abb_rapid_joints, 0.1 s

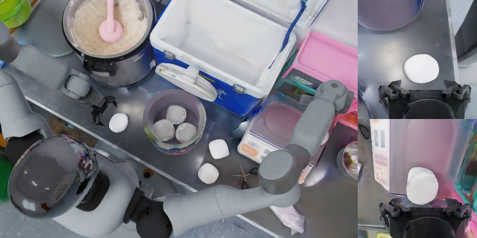R joints -131 -50 60 49 20 10 -70, 585 -601 222, 4 -32 -95, 99 11 0, 100. L joints 115 45 -32 -130 -59 13 12, 250 201 61, -1 -29 -96, -100 3 0, 98. Camera 76 -245 1397, 23 12 -97, 48 -88 0
T_ROB_R: MoveAbsJ [-131.5,-50.0,60.4,48.8,20.4,9.5,-69.7], vmax, fine, tool0;
T_ROB_R: g_MoveTo 99.6;
T_ROB_L: MoveAbsJ [114.6,45.4,-31.6,-130.4,-58.5,13.1,11.9], vmax, fine, tool0;
T_ROB_L: g_MoveTo 97.8;

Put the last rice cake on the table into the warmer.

T_ROB_R: g_MoveTo 100.3;
T_ROB_L: MoveAbsJ [114.7,45.4,-32.0,-130.3,-58.7,13.2,12.0], vmax, fine, tool0;
T_ROB_L: g_MoveTo 98.9;
